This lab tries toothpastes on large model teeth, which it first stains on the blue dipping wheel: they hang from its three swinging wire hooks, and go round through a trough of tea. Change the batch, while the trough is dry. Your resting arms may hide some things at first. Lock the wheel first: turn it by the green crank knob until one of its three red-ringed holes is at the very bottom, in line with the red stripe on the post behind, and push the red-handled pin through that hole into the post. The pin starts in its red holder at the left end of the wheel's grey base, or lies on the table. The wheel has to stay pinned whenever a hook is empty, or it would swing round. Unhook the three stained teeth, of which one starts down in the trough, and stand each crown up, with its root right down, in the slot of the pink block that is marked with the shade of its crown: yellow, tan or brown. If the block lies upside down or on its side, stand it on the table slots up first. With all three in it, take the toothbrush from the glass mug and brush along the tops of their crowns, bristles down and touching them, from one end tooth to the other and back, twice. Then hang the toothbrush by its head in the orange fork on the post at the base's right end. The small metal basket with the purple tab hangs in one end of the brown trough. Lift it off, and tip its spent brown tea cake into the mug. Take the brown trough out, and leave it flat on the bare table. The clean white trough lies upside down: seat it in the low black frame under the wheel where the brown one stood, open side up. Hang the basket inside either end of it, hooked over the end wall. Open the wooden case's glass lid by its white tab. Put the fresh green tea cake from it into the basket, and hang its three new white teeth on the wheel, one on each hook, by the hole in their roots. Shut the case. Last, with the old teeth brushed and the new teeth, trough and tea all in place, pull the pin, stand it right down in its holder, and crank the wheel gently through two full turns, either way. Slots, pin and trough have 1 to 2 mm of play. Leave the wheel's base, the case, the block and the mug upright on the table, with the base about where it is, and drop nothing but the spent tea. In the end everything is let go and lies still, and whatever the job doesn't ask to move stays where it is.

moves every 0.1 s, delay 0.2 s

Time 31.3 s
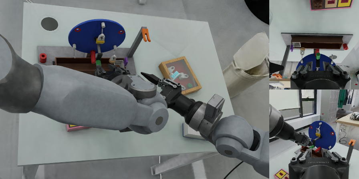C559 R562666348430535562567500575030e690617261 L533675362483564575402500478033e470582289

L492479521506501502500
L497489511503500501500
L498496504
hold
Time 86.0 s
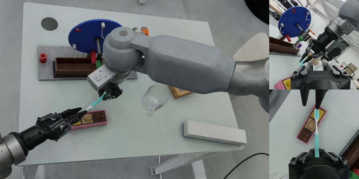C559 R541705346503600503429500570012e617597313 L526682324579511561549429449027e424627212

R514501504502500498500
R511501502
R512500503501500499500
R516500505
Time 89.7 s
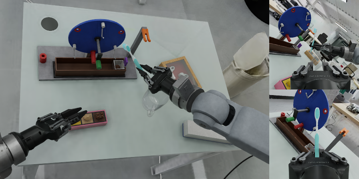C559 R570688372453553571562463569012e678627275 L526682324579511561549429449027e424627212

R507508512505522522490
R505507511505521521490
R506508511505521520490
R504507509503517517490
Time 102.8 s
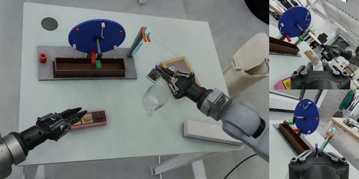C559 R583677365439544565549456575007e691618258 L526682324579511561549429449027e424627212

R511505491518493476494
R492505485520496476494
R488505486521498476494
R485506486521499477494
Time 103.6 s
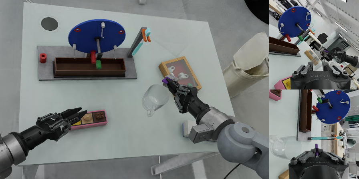C559 R588678357462545581485411543007e691617256 L526682324579511561549429449027e424627212

R493517488522502476494e468586450
R499520491525503473494e464578447
R501522491527504471494e462567450
R501524490526503470494e461556454
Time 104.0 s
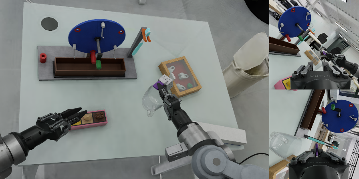C559 R581680353470530590458411516007e684639248 L526682324579511561549429449027e424627212

R499525490525503470494e462547458
R500524491519502476494e468534467
R500523493512502483494e476523476
R502514498505501492494
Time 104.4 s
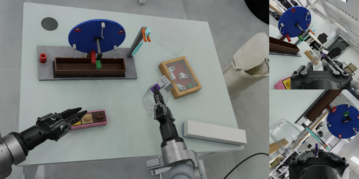C559 R579685349479505598429430488007e672657235 L526682324579511561549429449027e424627212

R502508500
R502503500
R501503499
R501503499
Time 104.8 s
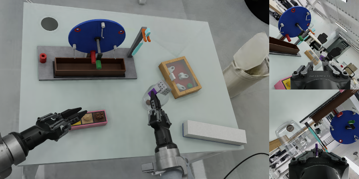C559 R579689348480500598422439484007e667662230 L526682324579511561549429449027e424627212

R501502499
hold
hold
R501493503498501503494 L497501507502505505540
R502484507497501507494 L495503515504509511540
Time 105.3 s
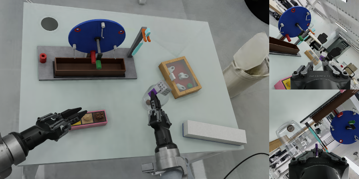C559 R579689348480500598422439484007e667662229 L526682324579511561549429449027e424627213

R503481518493501516494e493506490 L488503528507513517534
R506485528489502523494e485511488 L487504532508516521516
R509487531487504527494 L483504538509517523506
R508487531486504527494 L483504538509518523500
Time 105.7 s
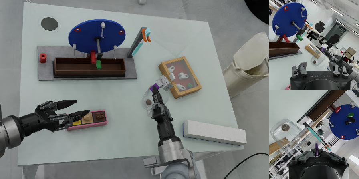C559 R580686353481506598433426492007e666663228 L525684329585522548551442436068e425628219

R507485533487504527494e477515500 L483505538509517523500
R507482534488504527494e472518501 L483505538509517524500
R509486533487504528494 L484507537508518524500
R509487533487504528494 L485506539508518523500e524491554
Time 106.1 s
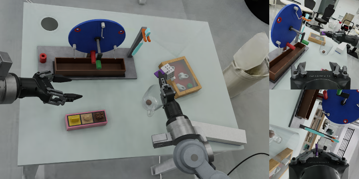C559 R584682368480522596471405516007e658668229 L519687343583550527544472415072e430627240

R510491534487504527494 L485517543508516521500e531493555
R509496534486504527494 L487526546507514519500
R510503535486504527494 L489537542504509515500
R509506535487504527494 L490540539502505510500
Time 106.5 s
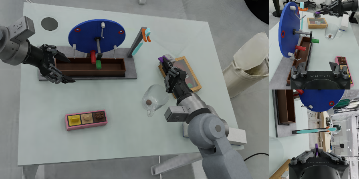C559 R588679381474533591512408537007e649673235 L515694358569571514525495403072e442625261

R510514534486504527494 L490537528501502506500
R510518534485504527494 L490528521501501505500
R510522534485504527494 L491515512500500503500
R509522534485504527494 L495505505
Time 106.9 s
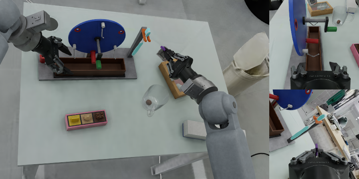C559 R591683393465538585543425551007e640675244 L515706369563577512519500402072e455625275

R509523533485504527494e490491536 L496501501
R509523533485504527494e494487538 L497500500
R511525532486503525494 L498500500
R510523531486503525494
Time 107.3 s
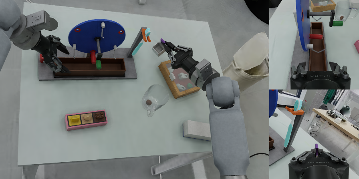C559 R595694407451539578571465561007e633672259 L513709372562578512519500402072e459625277

R506519525488503521494
R504514519491502515494
R501508509496501508494e502490515
R500503503499500503494e504496505
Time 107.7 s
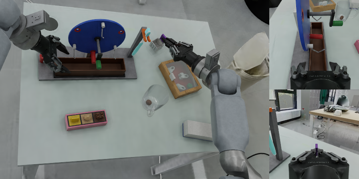C559 R598701416444536574578495562007e630667270 L513709372562578512519500402072e459625277

R499503500
hold
hold
hold
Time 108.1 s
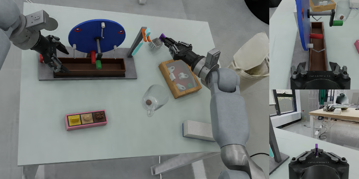C559 R598703418442535574579500562007e630665274 L513709372562578512519500402072e459625277

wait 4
R500503500
R499506500
R499506499
R499506500
R499507500499501500494
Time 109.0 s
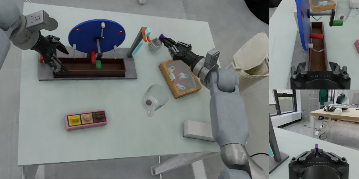C559 R598704418442535573578500562007e630665274 L513709372562578512519500402072e459625277

R499507500
R499506499e506498500
R500507499e508498501
R501508499
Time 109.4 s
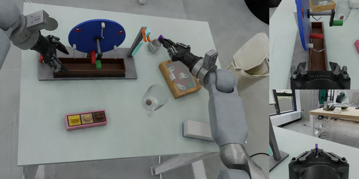C559 R597706418442536574579501561007e630665274 L513709372562578512519500402072e459625277

R501506500
R501503501
R500503501
R500503500
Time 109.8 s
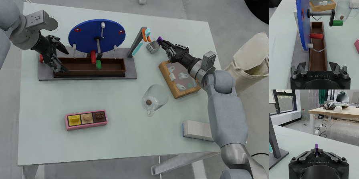C559 R597708418442536574579500562007e631664275 L513709372562578512519500402072e459625277

R501502499
R500502499
R500502499
R500502499
R500502499
R500502499
R500502499
R500502499
R500502499
hold
R500502499500500500518 L505507501
R500502500500500500518 L510513501
R500502500500499500515 L514517501
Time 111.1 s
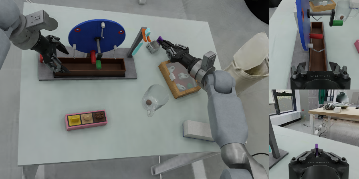C559 R598708418443536574579500561008e631664275 L513709372562578512519500402072e460625278

R500498501500499500505 L512517501
R501496502 L506510501
R501495503 L501505500
R506494496
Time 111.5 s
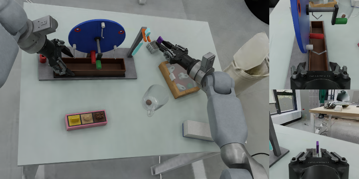C559 R597710417442536573579501562023e632664275 L517714372562578512519500402072e463627279

R509494491
R511494490
R508494494
R507493496e511502492
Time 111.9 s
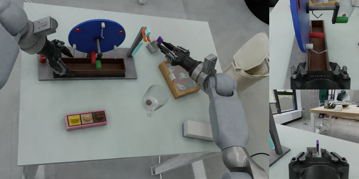C559 R599709415442537573578501562024e633665272 L517714373562578512519500402072e464627279

R507494496e511501492
R507496495
R505496495
R505495495
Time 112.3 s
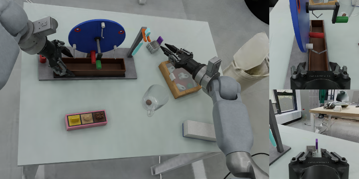C559 R602708412442537573579501562024e636666269 L517715372562578512519500402072e464627279

R506495496
R504495499 L500500500500500500467
R502495501 L500500500500500500467
R502495502 L500500500500500500476
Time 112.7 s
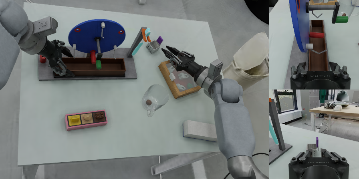C559 R603708410442537573578501562024e638667267 L517715372562578512519500402068e464627279

R502496502 L500500500500499500488
R502496502 L500500500500499500488
R502496502 L500500500500500500488
R502496502
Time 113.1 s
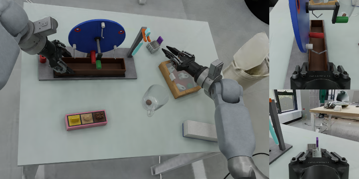C559 R603708410442537573578501562024e638667267 L518715372562578512519500402052e463627279

R502496502
R501496501
R501497501
R500498501
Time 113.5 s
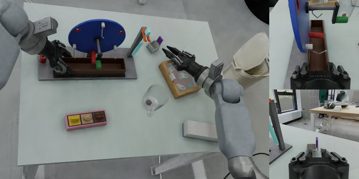C559 R603708410442537573578501562024e638667267 L518715372562578512519500402052e463627279

hold
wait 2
R505491492499498497540 L500492500
R509483484498496495540 L500484499
R516472474497493492537 L502483494
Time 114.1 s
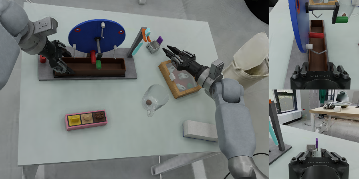C559 R604707410442537572578501562029e639667266 L517715372561578512519500402052e463627279

R518468466496490490518 L505486489
R523469460496488488508 L509492483
R525474456495488487500 L511495480
R527486452494487486500 L510496480
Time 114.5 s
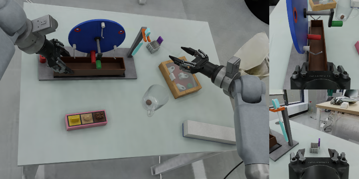C559 R610696399439547563571497571070e650664261 L516711369560579512520500402052e457626275

R527494451494486485500 L510495481
R528501449493486485500 L509492479
R528502449493486485500 L508490478
R529502449493486485500 L508483468
